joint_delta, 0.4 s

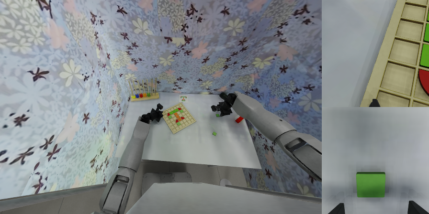R joints -33 -47 49 65 29 -6 70, 595 -432 36, 0 -1 -100, 100 7 0, 49. L joints 4 6 -12 -75 -13 15 35, 614 50 19, 60 -59 -55, -70 -71 -1, 0. Torso joints -205. Base. Camera 162 61 824, 53 0 -85, -1 -100 0

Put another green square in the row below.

R505506502488503503483501 L497501498504496510497500 B500500500
